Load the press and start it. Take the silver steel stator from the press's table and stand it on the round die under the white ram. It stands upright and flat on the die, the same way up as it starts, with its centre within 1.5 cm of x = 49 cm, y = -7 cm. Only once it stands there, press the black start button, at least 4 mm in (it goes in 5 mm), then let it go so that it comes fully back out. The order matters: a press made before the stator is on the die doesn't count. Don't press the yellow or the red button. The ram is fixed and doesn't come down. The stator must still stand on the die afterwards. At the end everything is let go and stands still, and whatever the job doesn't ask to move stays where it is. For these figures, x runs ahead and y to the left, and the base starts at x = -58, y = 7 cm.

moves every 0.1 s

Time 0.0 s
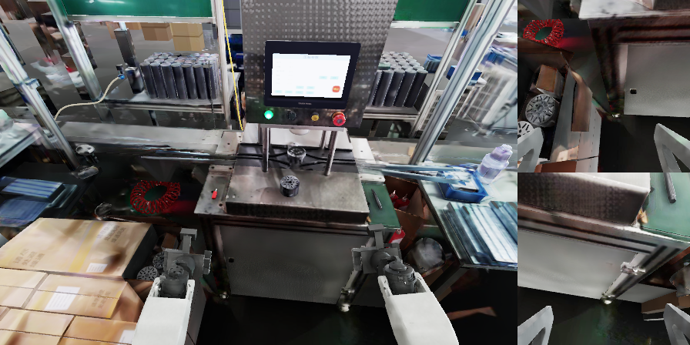C542 R589688369506562578599484505089e586657218 L446691365492563577599513500089e456658214 E500542

R500494497 L510490499505502498500 B500500502
R500491492 L523482498510503496500
R499483488 L539472495515504495500
R500482484 L548473492516505494500
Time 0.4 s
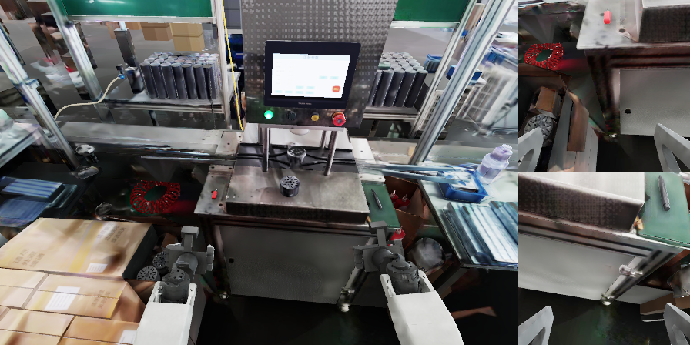C542 R588682368506562579598483505089e586657217 L452682366496550587599511498089e457658210 E500542

R501482482 L559475490517507493500
R500482483 L558477491518506493500
R499484485 L551482491518505494500
R499486487 L549487491517506493500
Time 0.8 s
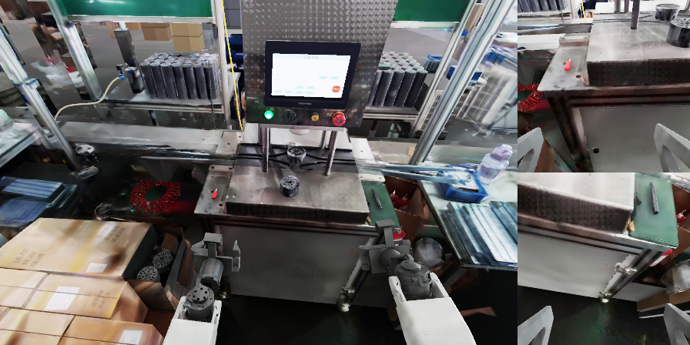C542 R589673362507561579598483505089e587657213 L474671364508524597600503491089e464657203 E500542

R500491489 L538493492514505494500
R500493490 L529497494512504495500
R500498493 L516501496506502498500e497500498
R499502496 L507503498e495500499
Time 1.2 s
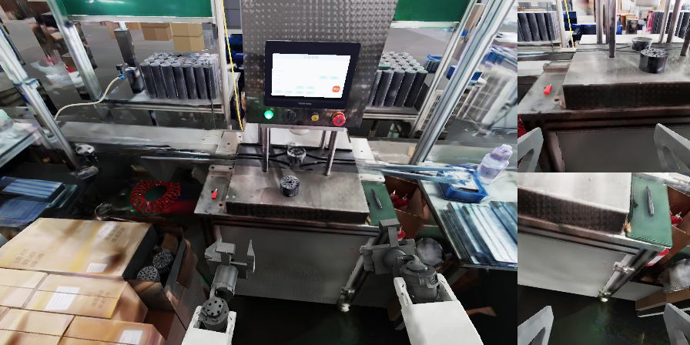C542 R589670360507561579598482505089e588657211 L483669363513509599599501487089e467657201 E500542

R499505498 L504503499
R500505498
R499504498
R499504498 L501501499
R500503498 L502501499
R500503498
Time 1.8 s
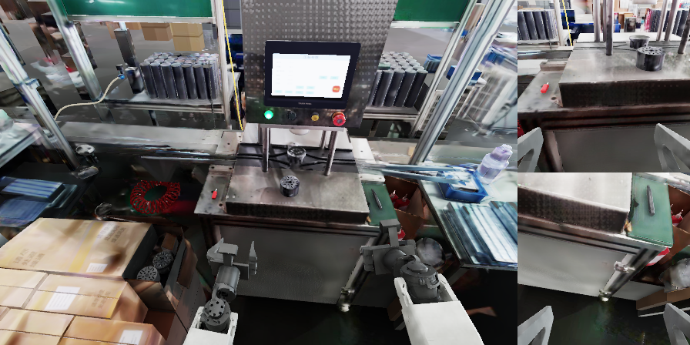C542 R589670360507562579598483505089e588657211 L484670363514510599599501486089e466657201 E500542

R500502499
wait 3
B503497500
B507494499
B511491499
B514488500
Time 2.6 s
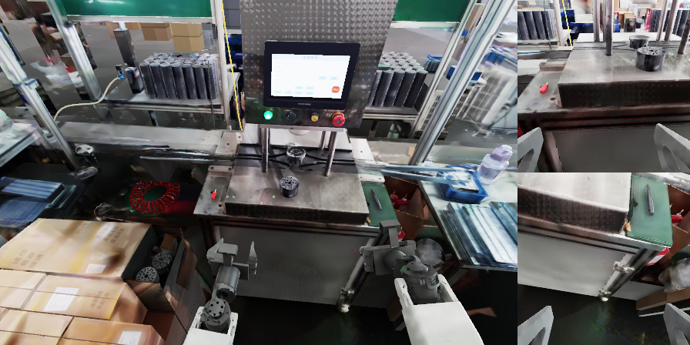C542 R587670353509562578598483503089e582657204 L482670359516510598599501484089e460658197 E500542

B515486500
B515486500
B515486500
B515486500
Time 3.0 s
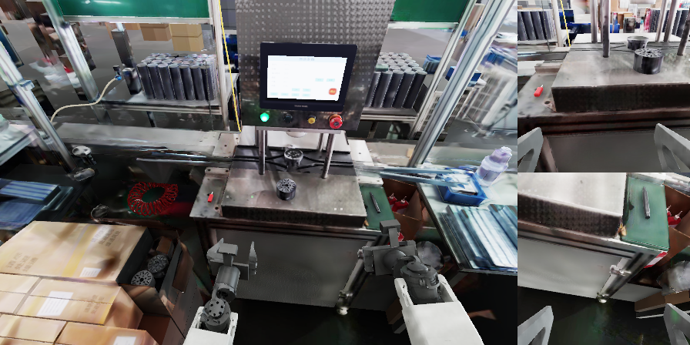C543 R588669351508562578598483503089e583655202 L483668356515510598599501484089e462656194 E500542

B515486500
B516486500
B516486500
B516486500
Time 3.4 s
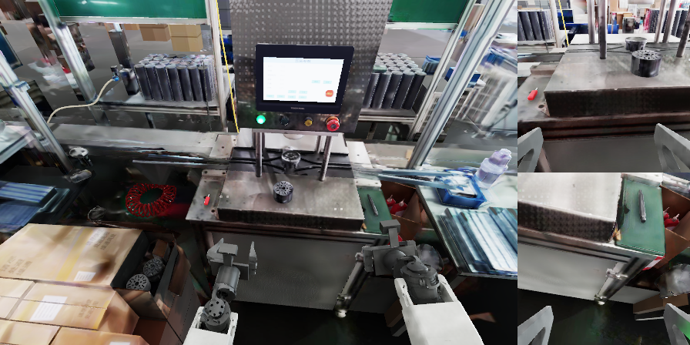C542 R591668353509562578598483503089e586654204 L486667358516510598599501484089e464655197 E500542

B515486500
B515486500
B515486500
B515486500
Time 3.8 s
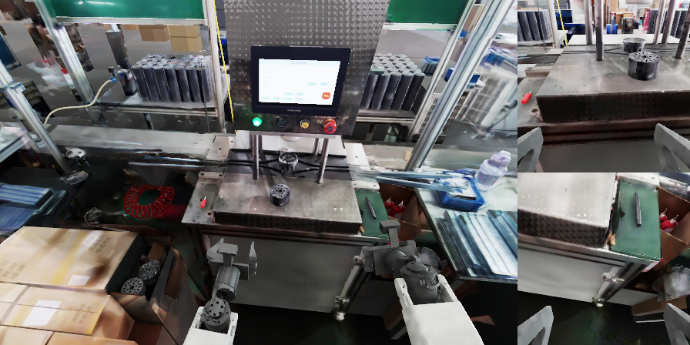C542 R586667354508562578598483504089e583654205 L482667358515510598599501485089e462654196 E500542

B515486500
B515486500
B516486500
B516486500
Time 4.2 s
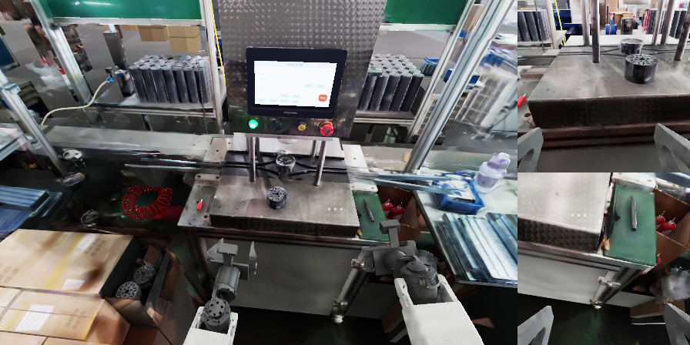C542 R593663354508562578598483504089e590649204 L488662358515510598599501485089e468650196 E500542

B516486500
B515486500
B515486500
B515486500
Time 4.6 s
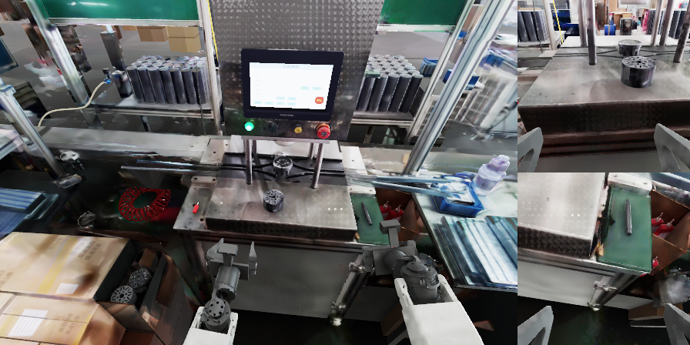C542 R592669352509562578598483503089e587655203 L487668358516510598599501484089e465656196 E500542

B515486500
B516486500
B515486500
B516486500
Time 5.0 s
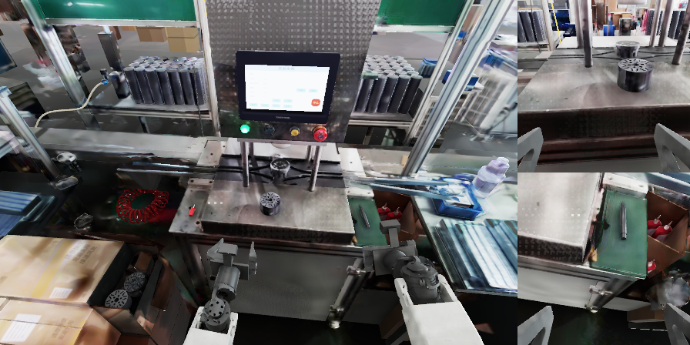C542 R590670354508562578598483504089e586656205 L485669358515510598599501485089e465656197 E500542

B515486500
B515486500
B515486500
B515486500
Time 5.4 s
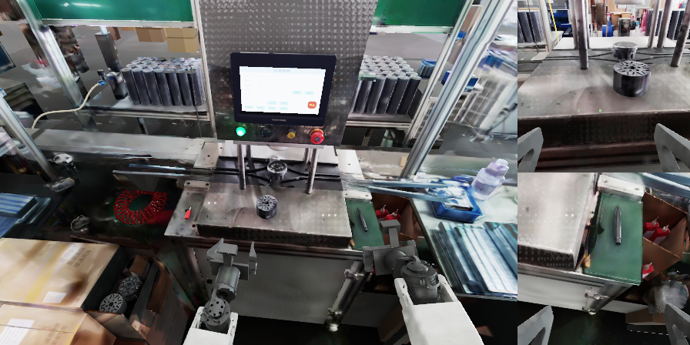C542 R589673354509562578598483502089e583660205 L484673360516510598599501484089e462660199 E500542

B516486500
B516486500
B516486500
B515486500
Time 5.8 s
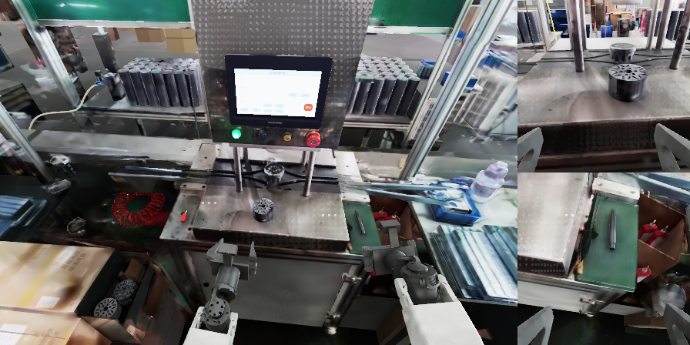C542 R589666353508562578598483504089e585652204 L484665358515510598599501485089e464653196 E500542

B515486500
B515486500
B515486500
B516486500
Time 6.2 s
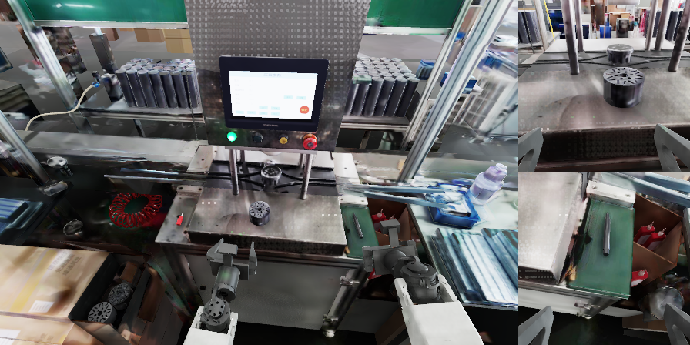C542 R590666353509562578599483502089e584653204 L486666359516510598599501483089e463653198 E500542

B516486500
B516486500
B515486500
B515486500
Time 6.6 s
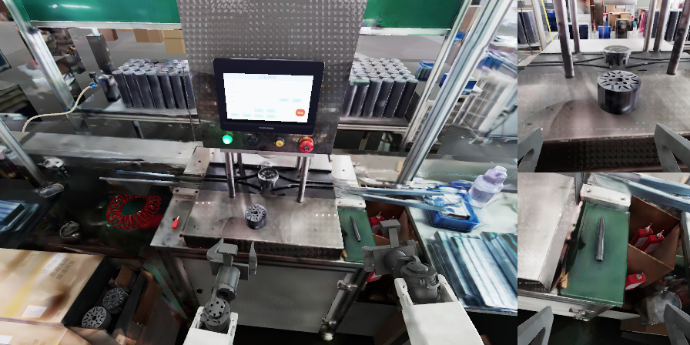C542 R589667351509562578598483503089e584654202 L484667356516510598599501484089e462654195 E500542

B515486500
B515486500
B515486500
B515486500
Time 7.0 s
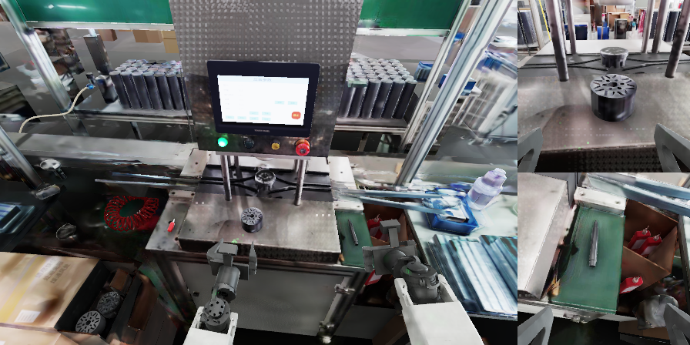C543 R586670350510562578599483501089e578656201 L481669357517510598598501482089e457657196 E500542

B515486500
B516487500
B516487500
B516486500
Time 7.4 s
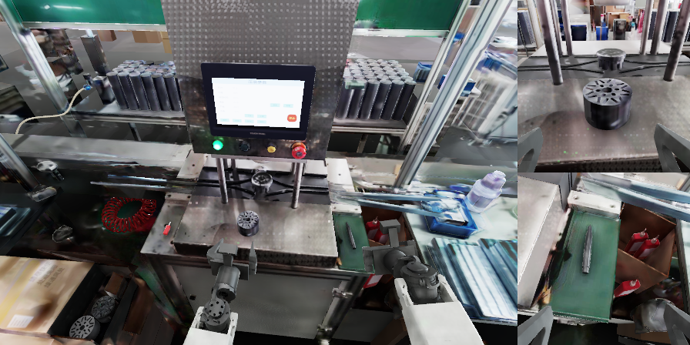C542 R587663354509562578598483503089e582650205 L483663359516510598599501484089e461650198 E500542

B515486500
B511489500
B508492500
B504496500
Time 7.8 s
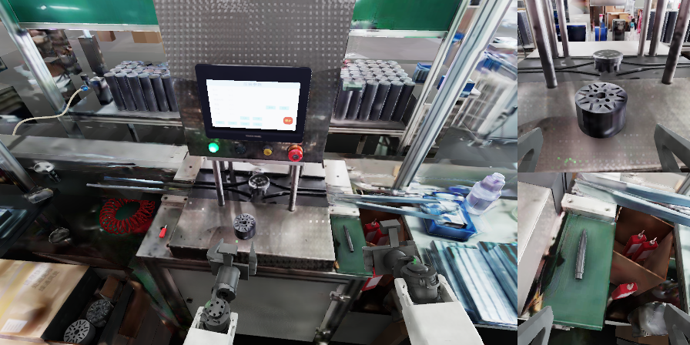C542 R590666355508562578598483503089e585652206 L485665360515510598599501484089e464653198 E500542

hold
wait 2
L502507513
L504514527
L506518541
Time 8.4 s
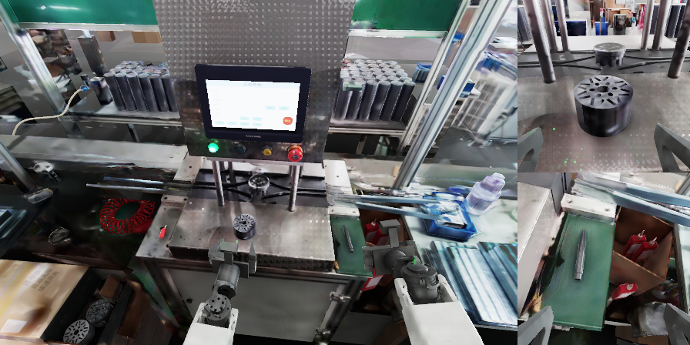C542 R590666355508562578598483503089e585652206 L485671365515512598599502485089e464653204 E500542

L507512547
L508507544e500500546
L508505538e498499540
L506504528
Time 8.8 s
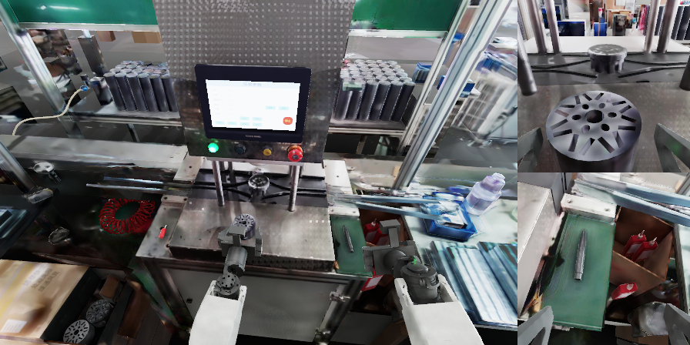C542 R590666355508562578598483503089e585652206 L489674379515511598599500485089e465653219 E500542

L500503522
L499501512
L500501504
hold
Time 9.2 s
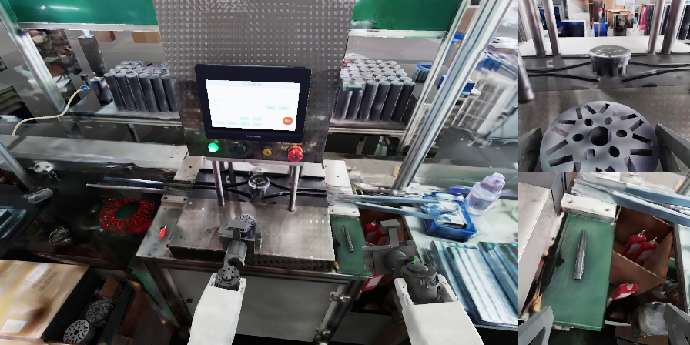C542 R590666355508562578598483503089e585652206 L489675385516510598599501484089e465653224 E500542

hold
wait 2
L500500500500500500460
L500500500500500500460
L500500500500500500460
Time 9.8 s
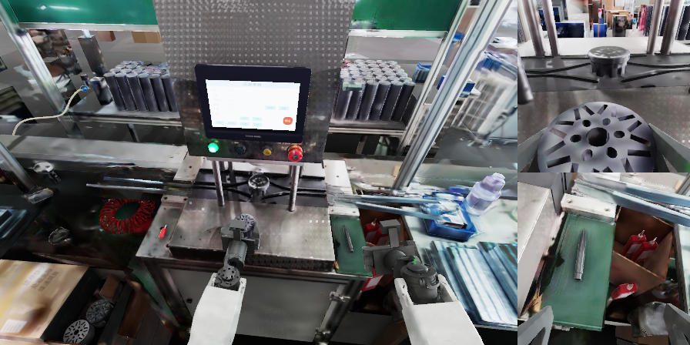C542 R590666355508562578598483503089e585652206 L489675385516510598599501484075e465653224 E500542

L499500500500500500460
L499500500500500500460
L500500500500500500460
L500488500
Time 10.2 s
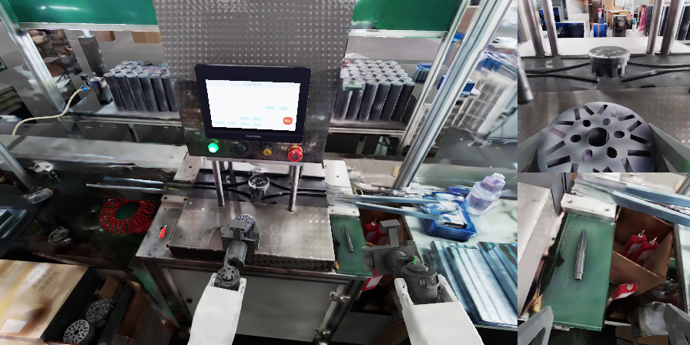C542 R590666355508562578598483503089e585652206 L489675385516510598599501484075e465653224 E500542

L500476500
L502466508
L505457517503500499490
L507453528505500499490
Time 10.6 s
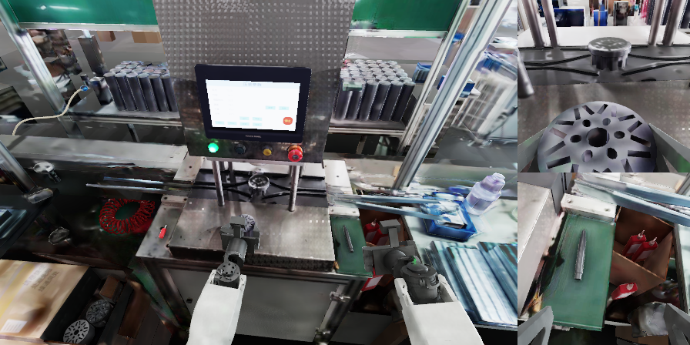C542 R590666355508562578598483503089e585652206 L489674385515519597599501484075e465653225 E500542

L508449536507500499490e496495534
L509450534508500498490e495495533
L509455529508501499490
L505465518507501500490
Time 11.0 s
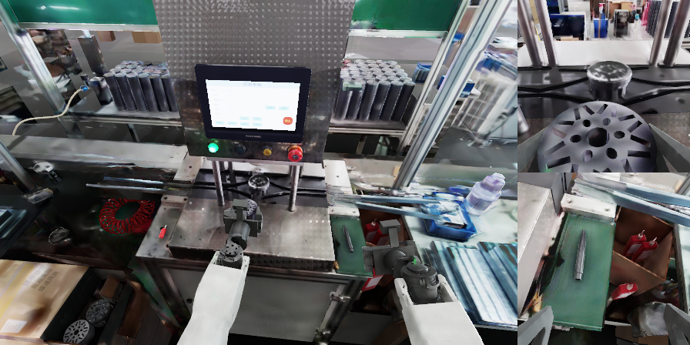C542 R590666355508562578598483503089e585652206 L491666394515517597599500485075e464652233 E500542

L502474510506501499490
L502476506506501499490
L502475506506500499490
L502474506506500499490
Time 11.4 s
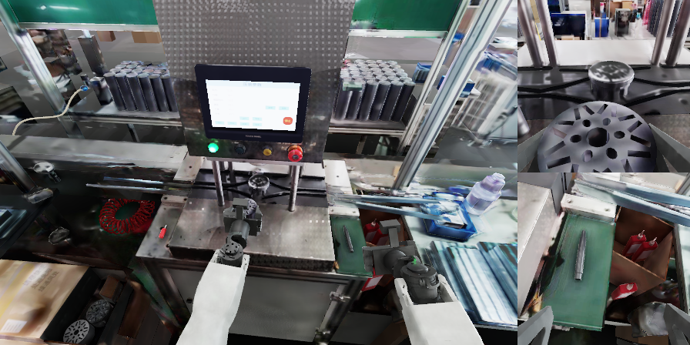C542 R590666355508562578598483503089e585652206 L490666395514517597599500485075e464651234 E500542

L502474506506501499490
L502477506506501499490
L501483505504500500490
L500492503
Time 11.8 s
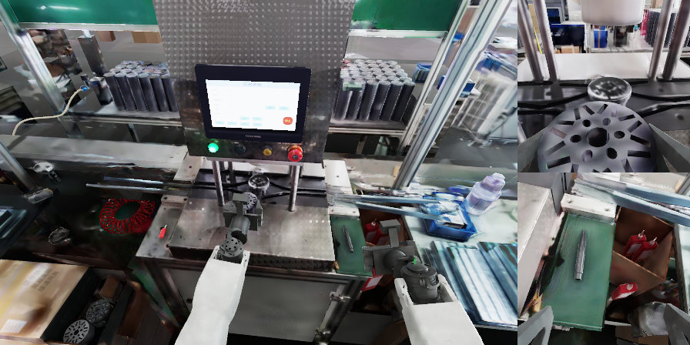C542 R590666355508562578598483503089e585652206 L491660396515512598599500485075e464651235 E500542

hold
hold
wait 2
L503501510
L506501521
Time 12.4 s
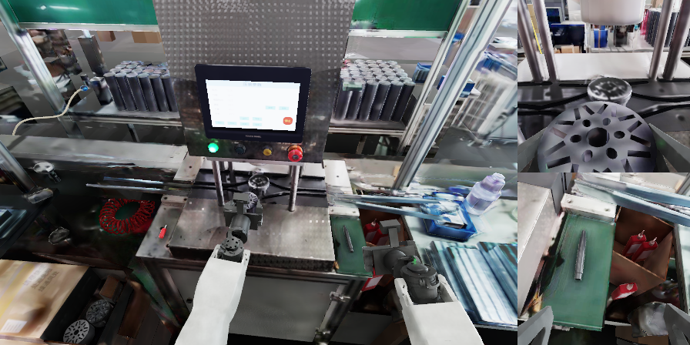C542 R590666355508562578598483503089e585652206 L491662398515513598599500485075e465650238 E500542

L509498537
L513491546
L514488552
L515488552e506477555
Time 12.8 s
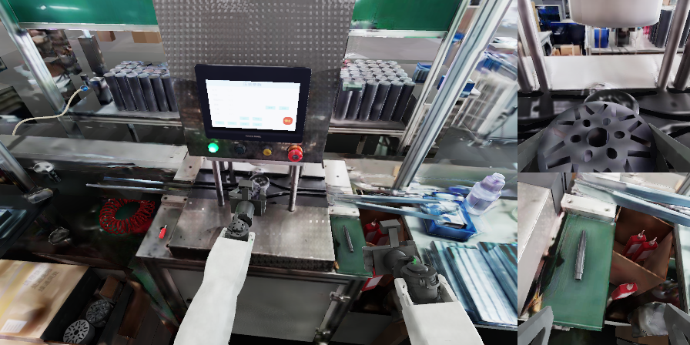C542 R590666355508562578598483503089e585652206 L494662414514513598599500486075e469645253 E500542

L514491549e504475552
L511493546
L506494540
L505493534
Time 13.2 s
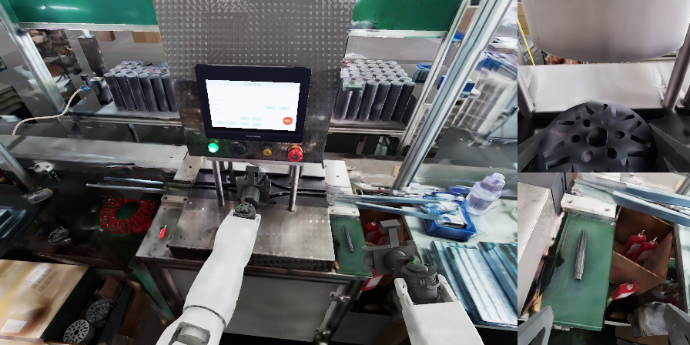C542 R590666355508562578598483503089e585652206 L499662430515513598599501485075e472636270 E500542

L506497525
L505502519
L503507510e498488516
L500511505e495492511
